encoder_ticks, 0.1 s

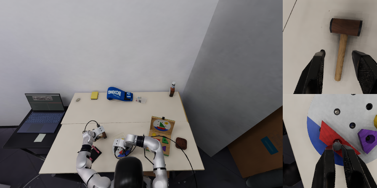R joints -105 -18 76 13 91 73 6, 251 72 107, 4 30 -95, 98 -18 -2, 11. L joints -60 60 -46 39 -10 25 -56, 382 296 70, 43 -11 -90, -77 -56 -30, 35. Camera -62 -44 1023, 69 -2 -73, -3 -100 0
853,1840,2913,2201,3083,2876,2116,11,1364,2726,1528,2492,1938,2327,1408,35

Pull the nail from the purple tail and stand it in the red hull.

864,1844,2921,2198,3074,2868,2109,0,1364,2726,1528,2492,1938,2327,1408,36
